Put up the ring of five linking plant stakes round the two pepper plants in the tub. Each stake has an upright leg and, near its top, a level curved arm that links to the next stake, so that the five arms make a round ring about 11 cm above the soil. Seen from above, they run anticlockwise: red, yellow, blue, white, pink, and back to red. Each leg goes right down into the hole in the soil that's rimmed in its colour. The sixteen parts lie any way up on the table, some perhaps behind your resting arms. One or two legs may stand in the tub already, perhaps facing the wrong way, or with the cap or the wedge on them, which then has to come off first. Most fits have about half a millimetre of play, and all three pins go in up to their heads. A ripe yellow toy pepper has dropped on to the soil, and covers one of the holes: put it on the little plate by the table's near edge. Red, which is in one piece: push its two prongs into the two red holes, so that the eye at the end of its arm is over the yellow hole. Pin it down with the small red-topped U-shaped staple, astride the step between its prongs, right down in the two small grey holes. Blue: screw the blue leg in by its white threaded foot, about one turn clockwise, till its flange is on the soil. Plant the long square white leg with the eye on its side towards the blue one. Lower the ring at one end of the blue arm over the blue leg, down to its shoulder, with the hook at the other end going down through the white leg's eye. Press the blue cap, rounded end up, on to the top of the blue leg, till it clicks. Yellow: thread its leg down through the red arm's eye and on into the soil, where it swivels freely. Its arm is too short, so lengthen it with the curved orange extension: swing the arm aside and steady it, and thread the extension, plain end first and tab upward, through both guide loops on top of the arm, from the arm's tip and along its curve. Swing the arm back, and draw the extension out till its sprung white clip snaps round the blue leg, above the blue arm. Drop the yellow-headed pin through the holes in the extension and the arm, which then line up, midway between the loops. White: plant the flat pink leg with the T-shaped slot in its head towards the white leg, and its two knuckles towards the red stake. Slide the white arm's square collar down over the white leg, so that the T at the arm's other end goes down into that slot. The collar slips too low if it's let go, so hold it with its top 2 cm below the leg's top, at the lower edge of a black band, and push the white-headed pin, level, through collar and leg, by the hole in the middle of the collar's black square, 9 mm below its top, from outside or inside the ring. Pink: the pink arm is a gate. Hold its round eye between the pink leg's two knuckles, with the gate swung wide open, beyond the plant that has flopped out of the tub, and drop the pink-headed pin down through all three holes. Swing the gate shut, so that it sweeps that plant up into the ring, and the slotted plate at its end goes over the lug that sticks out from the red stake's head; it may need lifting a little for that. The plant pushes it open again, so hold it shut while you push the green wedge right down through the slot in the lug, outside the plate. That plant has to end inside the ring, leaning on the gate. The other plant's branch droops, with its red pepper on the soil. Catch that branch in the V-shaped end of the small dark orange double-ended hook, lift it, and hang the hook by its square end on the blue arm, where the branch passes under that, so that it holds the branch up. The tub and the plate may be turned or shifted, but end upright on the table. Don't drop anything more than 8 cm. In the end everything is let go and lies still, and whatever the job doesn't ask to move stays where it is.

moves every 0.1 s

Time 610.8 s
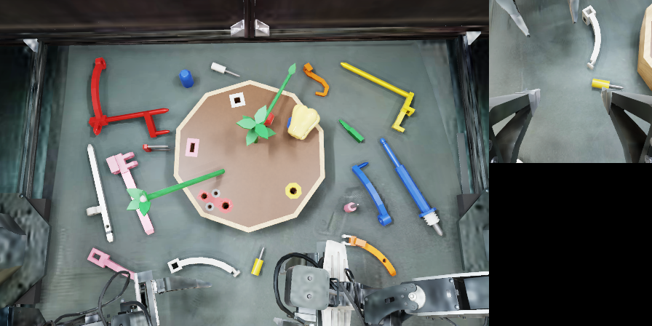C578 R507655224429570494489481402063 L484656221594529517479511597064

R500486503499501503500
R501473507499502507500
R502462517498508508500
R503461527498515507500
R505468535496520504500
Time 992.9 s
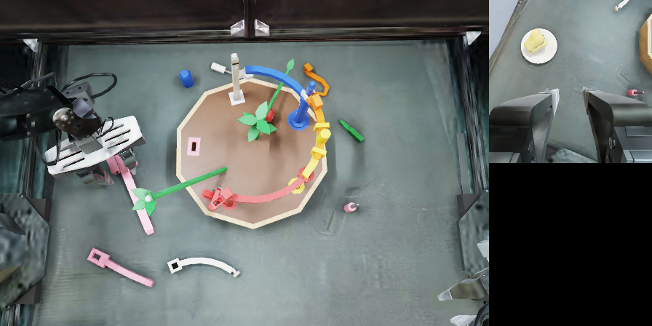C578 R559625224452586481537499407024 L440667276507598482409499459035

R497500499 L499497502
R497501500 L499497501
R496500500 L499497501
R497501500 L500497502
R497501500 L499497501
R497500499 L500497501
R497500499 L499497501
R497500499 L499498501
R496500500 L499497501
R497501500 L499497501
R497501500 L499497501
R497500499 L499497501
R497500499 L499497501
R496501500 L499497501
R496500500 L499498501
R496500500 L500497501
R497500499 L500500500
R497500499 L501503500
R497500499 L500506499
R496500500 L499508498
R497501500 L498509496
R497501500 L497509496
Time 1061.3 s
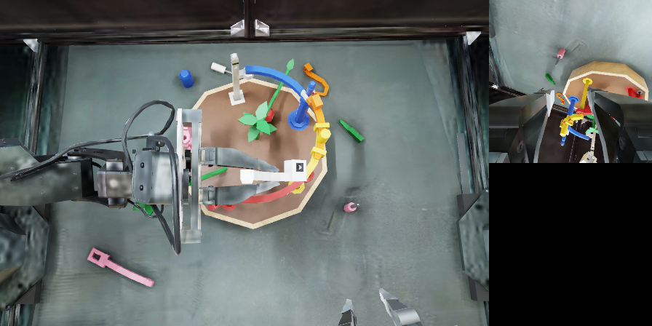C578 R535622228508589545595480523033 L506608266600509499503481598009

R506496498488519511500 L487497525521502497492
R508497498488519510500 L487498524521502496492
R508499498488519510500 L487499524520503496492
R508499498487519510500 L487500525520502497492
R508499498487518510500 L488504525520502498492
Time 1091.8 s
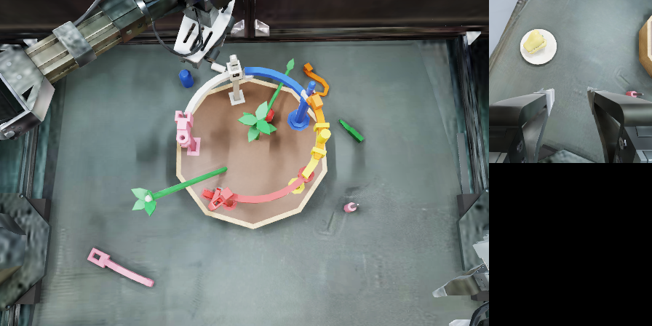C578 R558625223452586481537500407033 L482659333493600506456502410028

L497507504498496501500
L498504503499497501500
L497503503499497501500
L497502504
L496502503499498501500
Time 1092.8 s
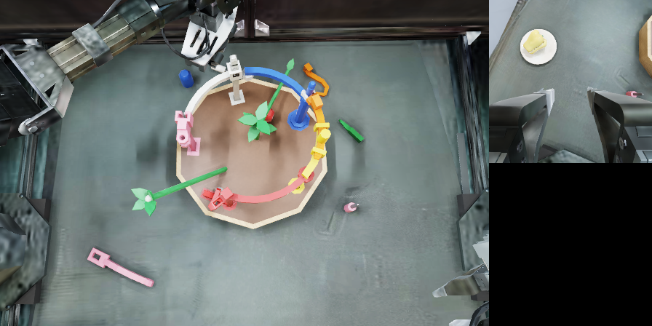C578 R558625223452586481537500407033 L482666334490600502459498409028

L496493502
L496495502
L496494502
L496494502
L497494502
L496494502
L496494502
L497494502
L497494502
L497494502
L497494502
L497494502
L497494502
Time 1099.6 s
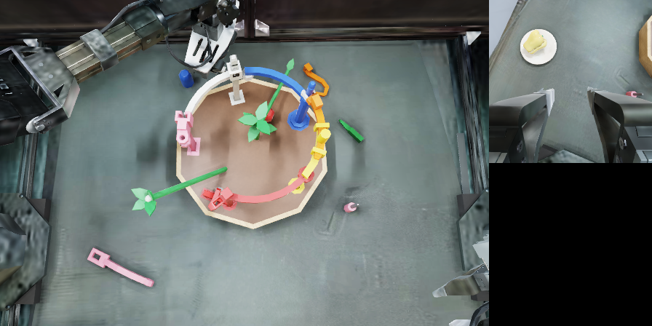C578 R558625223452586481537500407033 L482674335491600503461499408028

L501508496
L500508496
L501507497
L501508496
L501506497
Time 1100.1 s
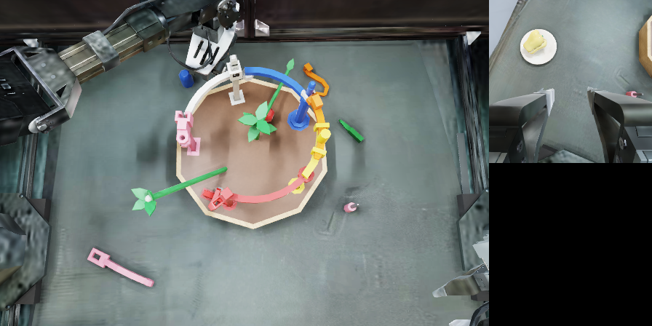C578 R558625223452586481537500407033 L482676335491600503462499408028

L502504497
L501503497
L501502497
L501502497
L502502496
L502502496
L501502497
L501502497
L501502497
L502502496
L501501498
L501501497
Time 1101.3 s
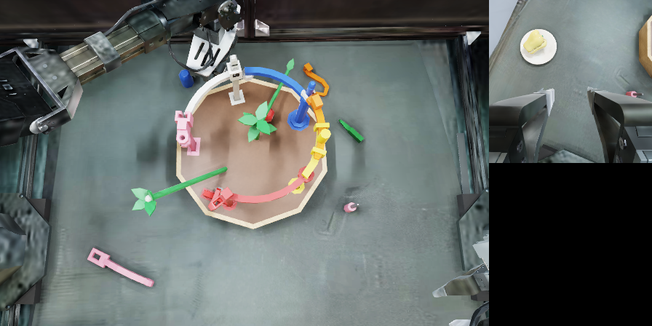C578 R558625223452586481537500407033 L482676334490599503461499408028

L501501498
L500501498
hold
L501501498
hold
L500502499
L500503499
L500503499
L500502499
L500502499500500500473
L500502499499501500473
L500501499500501500485
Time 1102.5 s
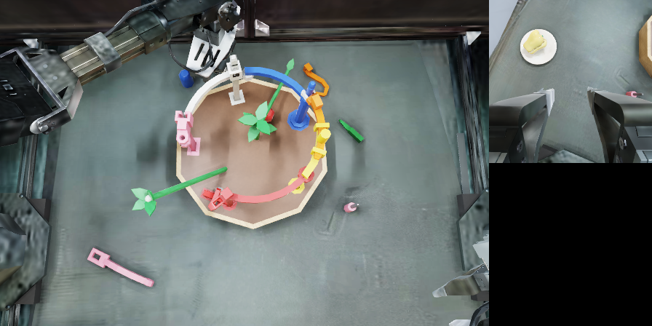C578 R558625223452586481537500407033 L482677334490599503461499408012

L501501499500500500489
L500501499500500500489
L500500499500501500489
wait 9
L499492499
L499483500
L498471500
L499459502
L501449503502501497490
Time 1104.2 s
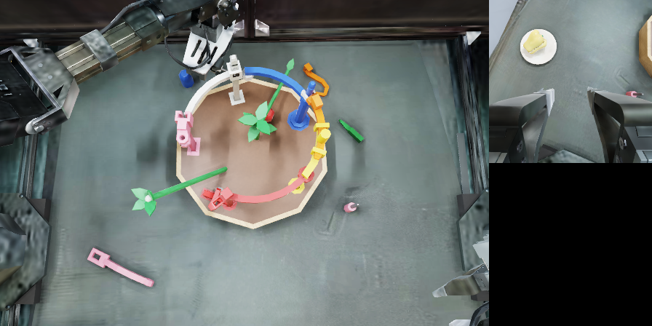C578 R558625223452586481537500407033 L481671333488599501461496408012

L501446503502501497490
L501447501504508494490
L501450500506514492490
L502455499507517490490
L501462497507518491490
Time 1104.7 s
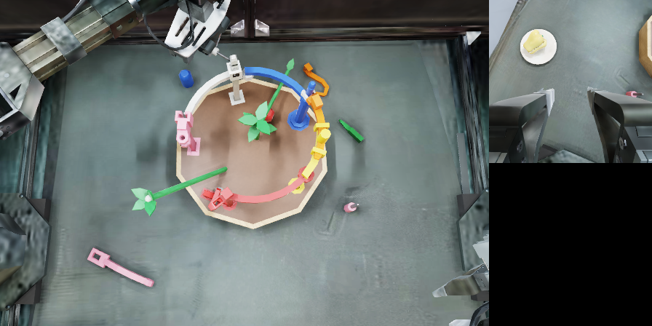C578 R558625223452586481537500407033 L480654333496600508446504416012

L502468496507518491490
L503471495507519491490
L504473495507519490490
L505475495507519490490
L504478496507519491490
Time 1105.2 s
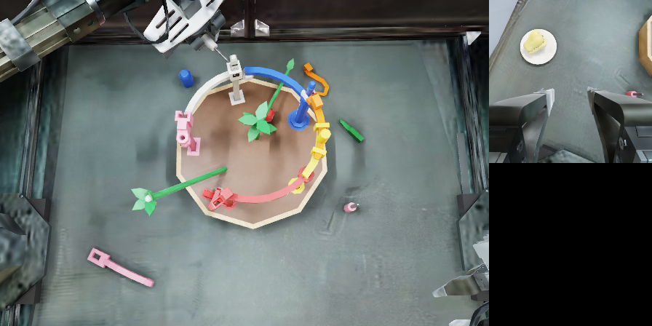C578 R558625223452586481537500407033 L481645331511598516426519436012

L505478496507519491490
L505480496507519490490
L505481497507519490490
L504482499507518490490
L504484501507517491490
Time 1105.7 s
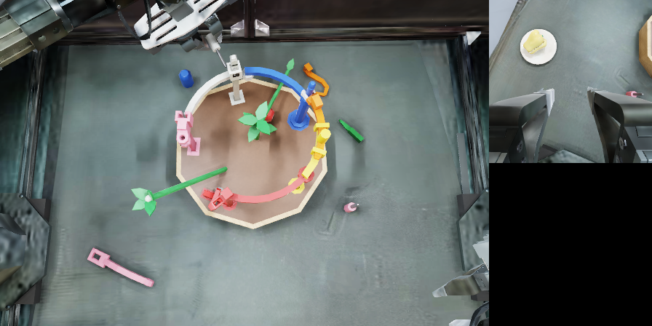C578 R558625223452586481537500407033 L484640328528594518413533463012

L505486502506514492490
L506489503505512492490
L504491504504507494490
L501492505503503496490
L499491505
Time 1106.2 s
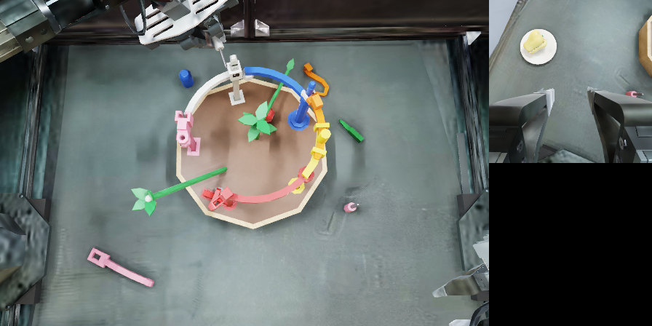C578 R558625223452586481537500407033 L486639327537591518412540477012

L499492504
L499492504
L499492504
L499494504
L499496503
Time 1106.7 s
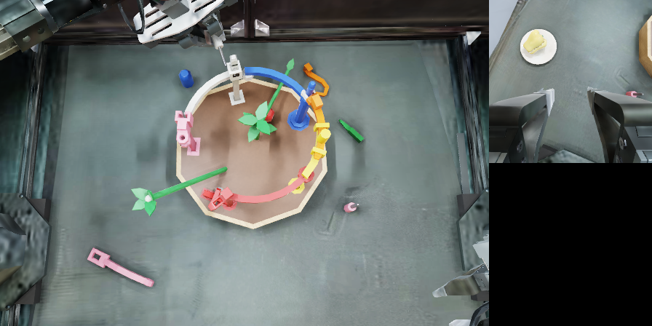C578 R558625223452586481537500407033 L486638328538591519412541477012

L499495503
L499497503
L499498503
L500497502
L499498502
L499498502
L500497502
L500498501
L500498501
L500497502
L500497502
L500497502
L499498502
L499498502
L500498501
L500498501
L500497501
L500497501
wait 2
L500497501501501495490
L500498501501502490490
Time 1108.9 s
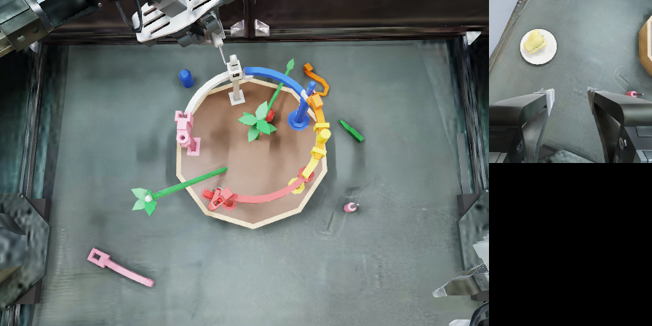C578 R558625223452586481537500407033 L486637328541589519413545479012

L500499502501501486490
L500500502501501485490
L501501501500501485490
L501500500500501485490
L501500500500501485490
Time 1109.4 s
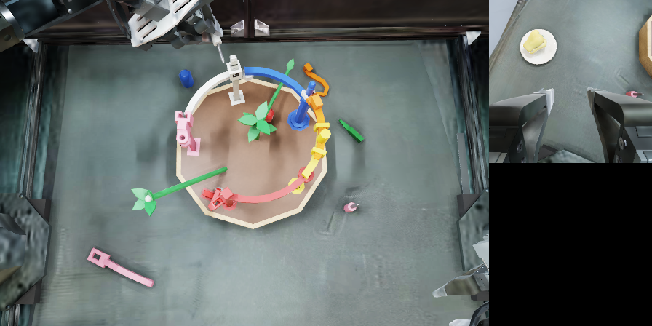C578 R558625223452586481537500407033 L486637329560578519424563483012

L501500499500501485490
L501500500500501485490
L501501500499500485490
L501501501499500485490
L501502500498500485490
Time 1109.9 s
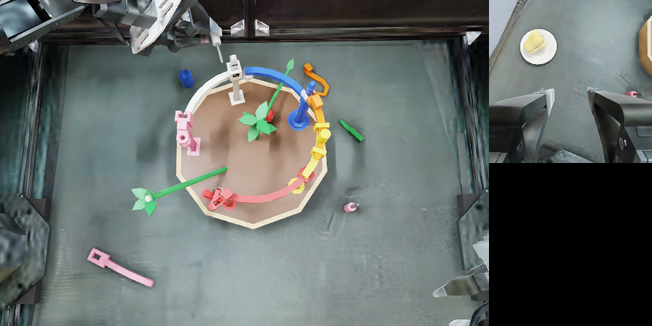C578 R558625223452586481537500407033 L486636329576562519439578488012

L501500500498500485490
L501501500498500485490
L501502500498500490490
L501504499497500495490
L501507498497500499490
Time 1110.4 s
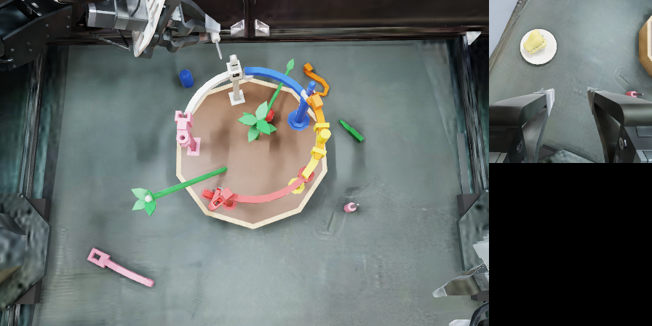C578 R558625223452586481537500407033 L486634329585550519452587490012

L501508498
L501509498
L500508499
L501509498
L501508499
L501508499
L501508499
L501507499
L501509499
L501507499
L501505499
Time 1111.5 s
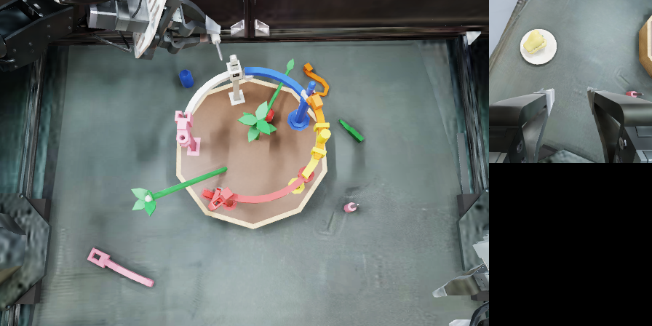C578 R558625223452586481537500407033 L486635329585550519452587489012

L500505499
L501504499
L501505499
L501505499
L500505500
L501505499
L500504499
L500504499
L501505499
L501505499
L500505500
L500505499
L500505499
L502504499
L504504500501500501490
L505505500
L507503499502501501490
L509503498
L512502497
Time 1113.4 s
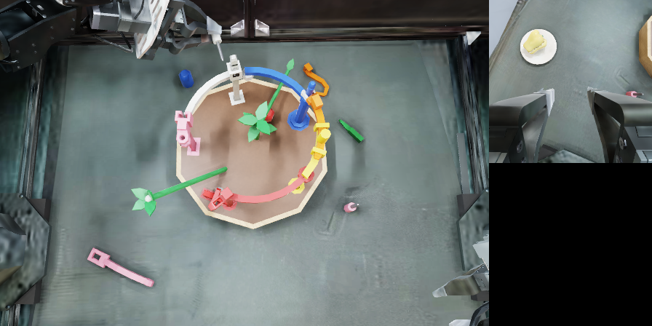C578 R558625223452586481537500407033 L487636330584551520450586490012

L512501498
L512500498
L509499499
L507500498
L505499499
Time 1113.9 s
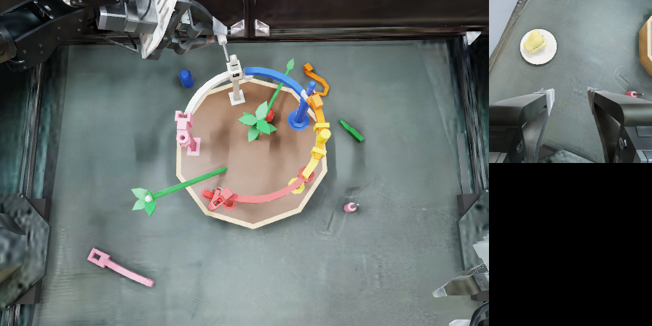C578 R558625223452586481537500407033 L489637329584551520450586491012

L505500499
L505499499
L505499499
L505499499
L504500499
L503501499
hold
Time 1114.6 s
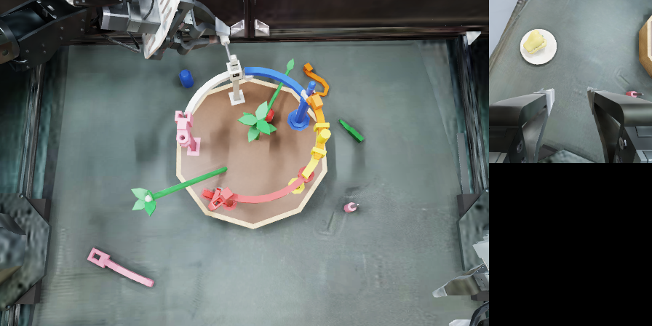C578 R558625223452586481537500407033 L490637329584551519450586491012

hold
hold
hold
L502500499
L502499499501499500490
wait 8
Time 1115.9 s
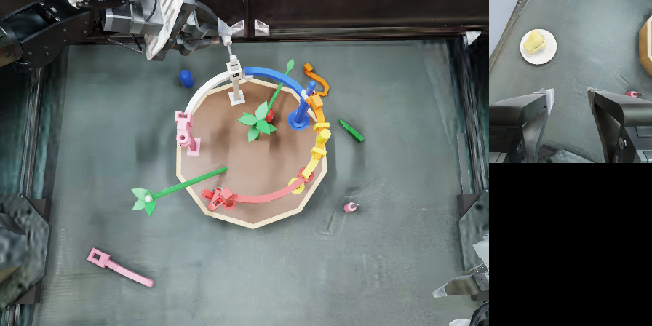C578 R558625223452586481537500407033 L490637329584551520450586491012

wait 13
L501501498
L501500498
L501500498
L501500497
L502499496
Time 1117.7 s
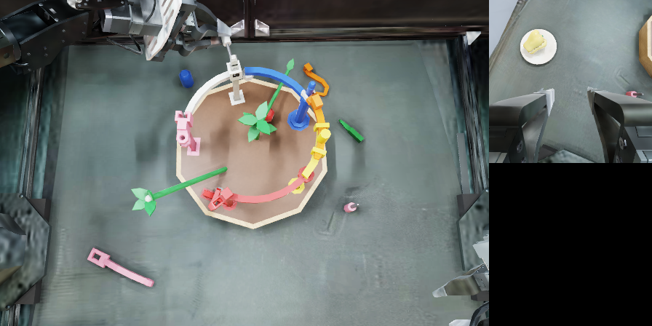C578 R558625223452586481537500407033 L490637329584551520450586491012

L502499496
L502499496
L502499496
L502500497
L502500496
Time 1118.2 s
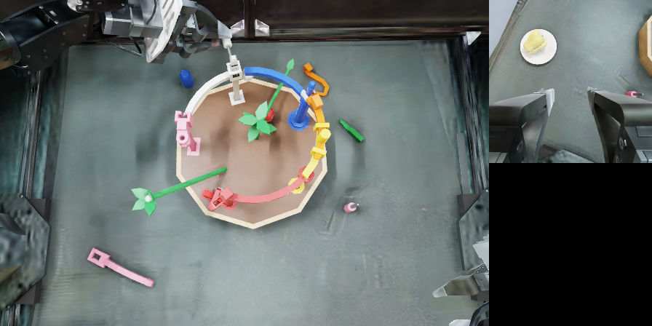C578 R558625223452586481537500407033 L490636328584550520450586491012

L502499496
L501500497
L501500498
L502500497
L502500498
L502501498
L502501498
L502500498
L502500498
L501500497
L501500498
L501501498
L501500498
L501501498
L501500498
L502500498
L502500498
hold
L501501498
L501501498
L500500500
L500500500
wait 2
L500499501
L500499502
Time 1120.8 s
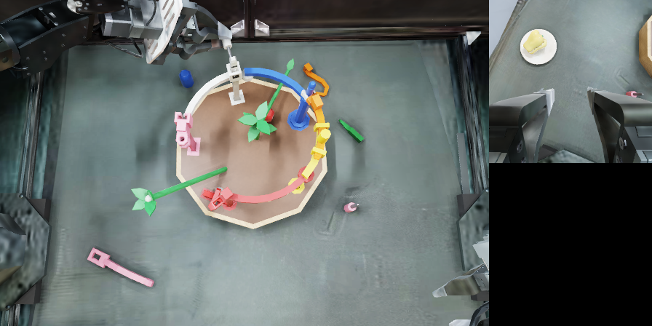C578 R558625223452586481537500407033 L490636327584551521450586490012

L500498502
L500497502
L500497502
L500498502
L500498502
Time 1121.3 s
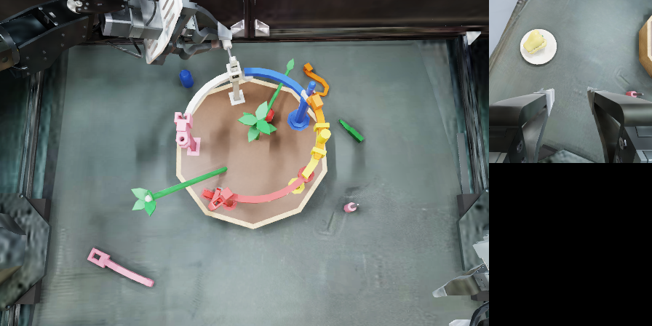C578 R558625223452586481537500407033 L491636327584551520450586490012

L500497503
L500498503
L500498503
L500498503
L499498504
L500498503
L500498503
L499499503
L500498504
L499499504
L500499503
L500499503
L500499503
L499499504
L499498504
L499499503
L499499503
L499499504
L499499504
L498500503
L498500503
L498500503
L499499504
L499499504
L499500501
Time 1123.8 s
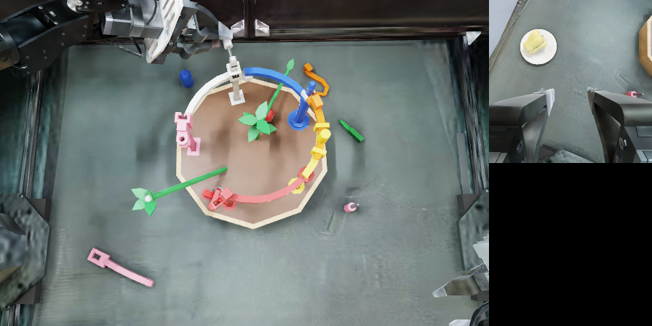C578 R558625223452586481537500407033 L491636327584551520450586491012

L500500500
hold
L499500499
L500499498
L500500497
L500500497
L500500496
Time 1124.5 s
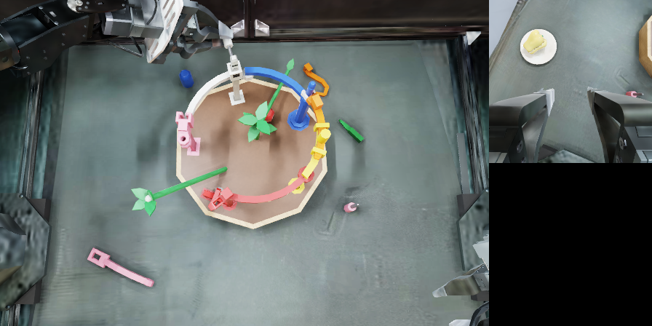C578 R558625223452586481537500407033 L491636327584550520450586491012

L500499495
L500500495
L500500495
L500500496
L500500496
L500500496
L501500497
L501500497
L501500497
L500500497
L501500496
L500500497
L500500497
L500500497
L500500497
L501500497
L501500497
L500500497
L501500497
L500500497
L500500497
L501501497
L501500497
L501501497
L500501497
L500501497
L500501498
L501500498
L500498499
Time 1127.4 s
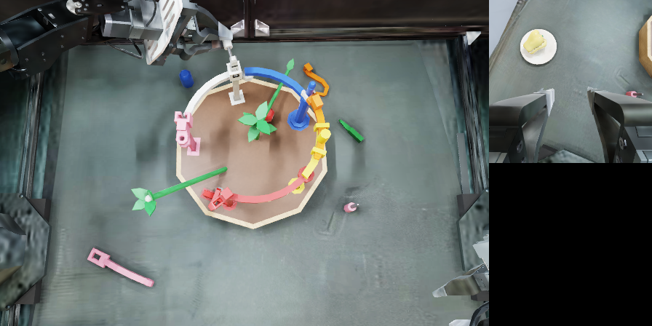C578 R558625223452586481537500407033 L491636327584550521450586491012

L500497499
L500497499
L500496499
L501495500
L501494500
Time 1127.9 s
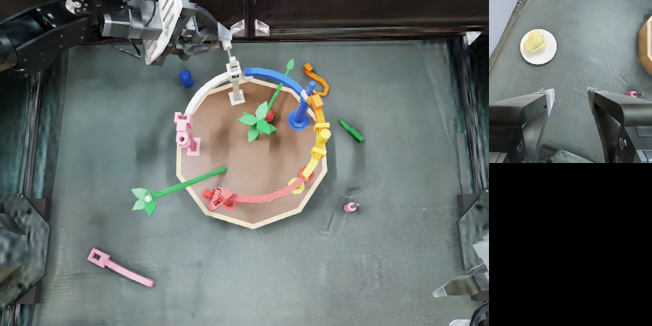C578 R558625223452586481537500407033 L490635326583551520450586490012

L501494500
L501493500
L502491500
L500500500500500500490
hold
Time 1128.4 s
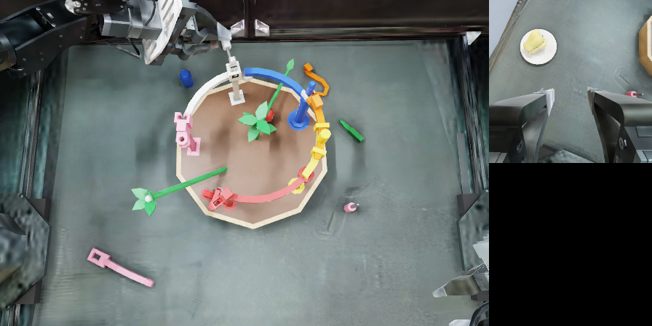C578 R558625223452586481537500407033 L490635326583552520449586490012

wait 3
L500499500
L500498501
L500498501
L500496502
L501496502
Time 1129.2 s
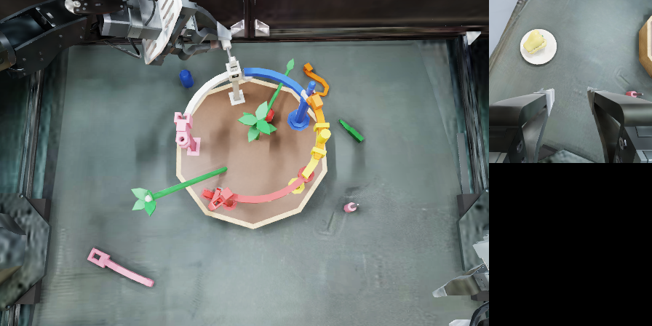C578 R558625223452586481537500407033 L490635326583552520449586490012

L501496502
L501495502
L501494502
L501494502
L501493502
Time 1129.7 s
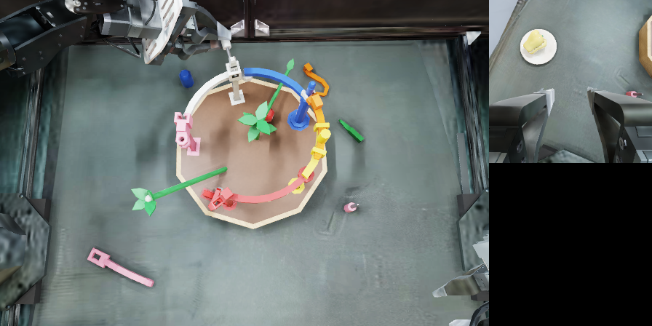C578 R558625223452586481537500407033 L490635326583552520449585490012

L502493502
L502493502
L502491502
L501492501
L502491502
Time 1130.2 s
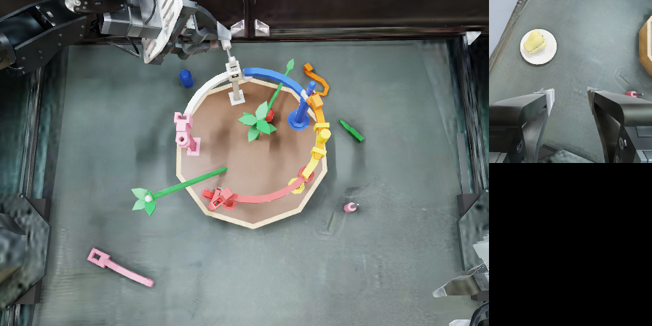C578 R558625223452586481537500407033 L490635326583553520448585490012

L502491502
L502491501
L502491501
L502491502
L502491502
L502491502
L502491502
L502491501
